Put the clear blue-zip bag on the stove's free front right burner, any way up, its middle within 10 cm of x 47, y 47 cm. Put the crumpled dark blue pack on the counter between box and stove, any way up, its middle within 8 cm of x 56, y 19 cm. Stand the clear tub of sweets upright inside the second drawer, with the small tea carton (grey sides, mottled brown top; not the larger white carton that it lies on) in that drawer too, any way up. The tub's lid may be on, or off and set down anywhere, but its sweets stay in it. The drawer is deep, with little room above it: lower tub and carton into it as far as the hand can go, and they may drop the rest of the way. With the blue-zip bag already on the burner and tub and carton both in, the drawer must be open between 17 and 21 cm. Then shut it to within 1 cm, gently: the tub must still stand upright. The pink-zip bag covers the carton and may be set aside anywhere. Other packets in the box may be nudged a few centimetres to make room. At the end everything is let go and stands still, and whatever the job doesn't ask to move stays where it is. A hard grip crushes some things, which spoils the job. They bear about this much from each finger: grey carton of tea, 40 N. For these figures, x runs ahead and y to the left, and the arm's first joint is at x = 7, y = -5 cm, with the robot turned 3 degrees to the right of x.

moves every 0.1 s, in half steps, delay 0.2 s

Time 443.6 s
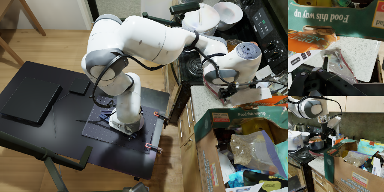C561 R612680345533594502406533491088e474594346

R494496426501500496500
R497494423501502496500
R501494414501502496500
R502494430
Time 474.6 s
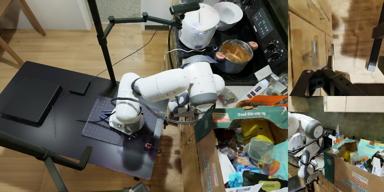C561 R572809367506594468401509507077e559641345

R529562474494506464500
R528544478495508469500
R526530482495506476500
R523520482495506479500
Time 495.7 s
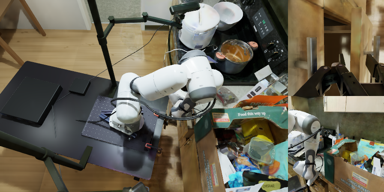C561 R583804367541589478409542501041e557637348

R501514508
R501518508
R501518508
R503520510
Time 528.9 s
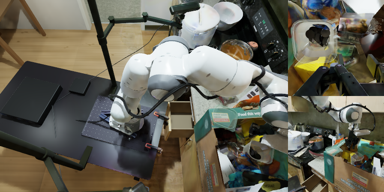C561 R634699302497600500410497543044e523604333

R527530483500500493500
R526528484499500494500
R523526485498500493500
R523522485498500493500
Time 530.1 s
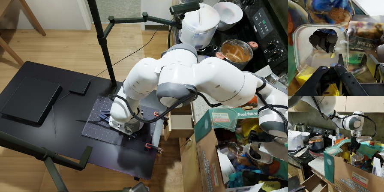C561 R638711299497600500410497543044e530608330

R515500493500502493500
R511502495
R506502499
R503502502
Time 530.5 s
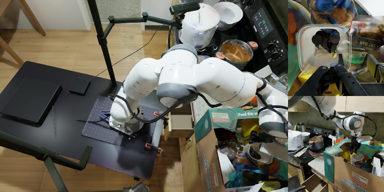C561 R639711298499600499410499543044e530608329

R501500506
R500500507
R498500506
R498500506
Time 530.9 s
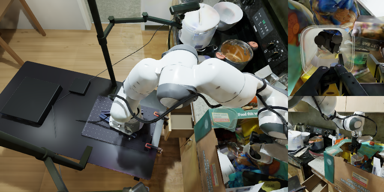C561 R640711297500600499410500543044e530609329

R498500503
hold
hold
hold
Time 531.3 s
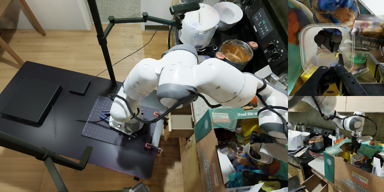C561 R640711298500600500410500543044e530609329

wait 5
R499518502
R500534503500498500500
R500536503
R502540501
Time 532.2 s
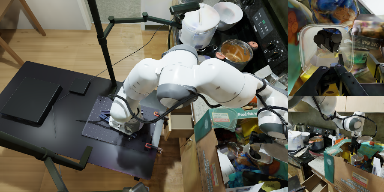C561 R640711298500600500410500543044e530609329

R504538501
R506536499
R506530499
R504526498
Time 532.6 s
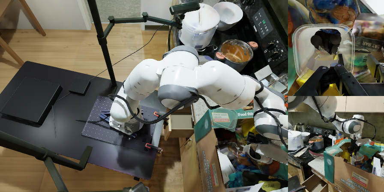C561 R640717299500600500410500543044e531609329

R505522496
R505522496
R505524496
R505522496
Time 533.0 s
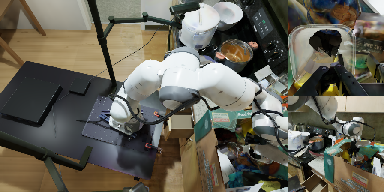C561 R640720299500600501410500543044e532610328

R504516495
R504510495
R504506495
R504504495
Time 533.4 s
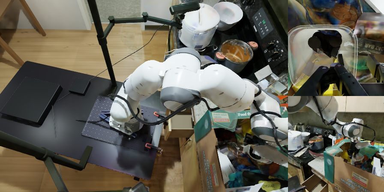C561 R640723299500600501410500543044e533611328

R504504495
R504504495
R504504495
R504502495
R504500495
R504498495
R504498495
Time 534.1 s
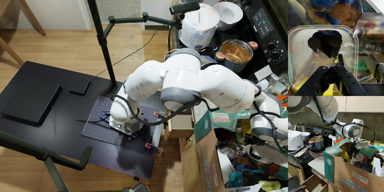C561 R640724299500600501410500543044e533611328

R502498497
hold
hold
hold
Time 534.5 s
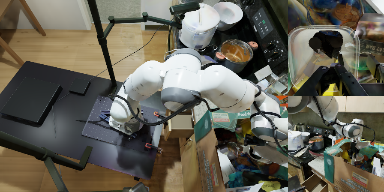C561 R640723299500600500409500542044e533611328

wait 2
R499500502499500502460
R499500502499500502460
R499500502499500502460
R499500502500500500469
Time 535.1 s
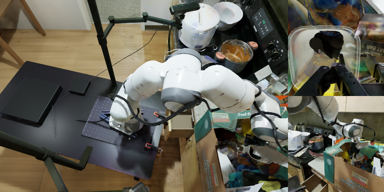C561 R640723298500600500409500542037e533612328

R498500503500500500479
R498500503500500500489
hold
hold
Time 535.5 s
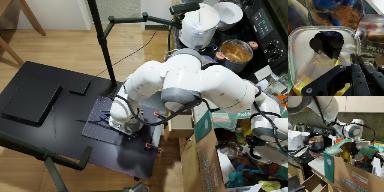C561 R640723298500600500409500542003e533612328

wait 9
R499472502
R497446500
R497420500
R497398500
R498388499
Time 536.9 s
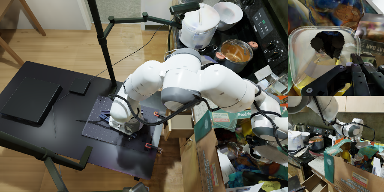C561 R640722299501600499409501542002e533611328

R498388499
R500418497
R501448498
R501474498
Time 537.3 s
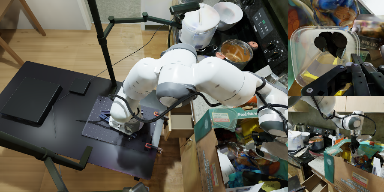C561 R640708299501600498409501541002e529608330

R501488498
R503490500
R503490500
R504490498
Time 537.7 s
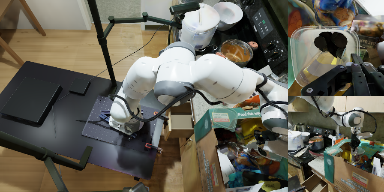C561 R640705299500600498409501541002e528607330

R506490499
R504494498
hold
hold
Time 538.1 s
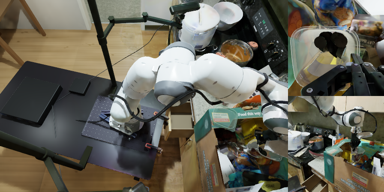C561 R640703299500600499409501542002e528607330

R502504501
R502504501
R502504501
hold
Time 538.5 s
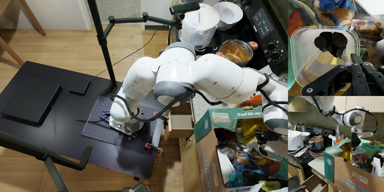C561 R640703298500600500409500542002e528607330

hold
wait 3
R496480502497498500499e492494507
R481426506494494498499e468476526
R457356515491488499499e433454548
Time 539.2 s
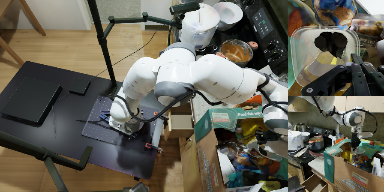C561 R640703298500600500409500542002e527607330

R424288526492484494499e390434563
R397252539495482489499e355426560
R411312534499488492499e378442542
R406348530504490491499e381456524
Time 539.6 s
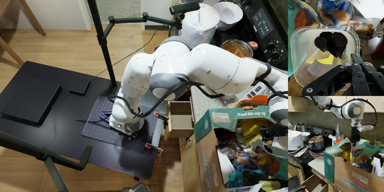C561 R637686299501600496407502536002e522603334

R420412521506492495499e410472511
R443462513504494498499e441482506
R462494507
R478510506
